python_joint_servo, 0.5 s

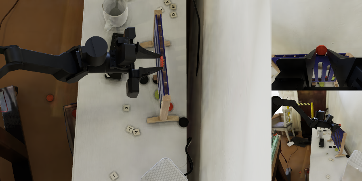R joints -1 132 79 45 12 2, 626 -48 270, 97 -23 -13, -23 -97 -1, 28. Camera 437 -463 1430, 9 29 -95, 96 -29 0
arm.servo_j([-0.019, 2.302, 1.381, 0.787, 0.210, 0.040])
arm.gripper.move(0.028)

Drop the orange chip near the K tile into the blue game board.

arm.servo_j([-0.020, 2.333, 1.425, 0.772, 0.204, 0.037])
arm.gripper.move(0.023)
